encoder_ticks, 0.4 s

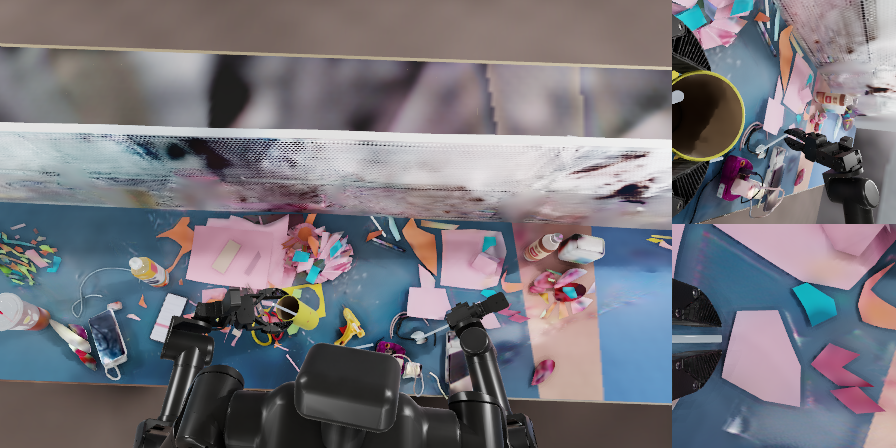R joints 9 -28 9 -90 -91 12 -66, 322 -395 16, 16 -29 -94, -88 -48 0, 20. L joints 26 26 8 -103 7 -2 -73, 265 168 190, 21 -90 -38, -95 -28 14, 73. Camera 73 27 1489, 34 2 -94, 9 -100 1
2149,1726,2150,1019,1015,2180,1296,20,2344,2342,2135,881,2130,2020,1213,73

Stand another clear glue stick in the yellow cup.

2143,1728,2151,1025,1018,2178,1302,21,2344,2342,2135,881,2130,2020,1213,70
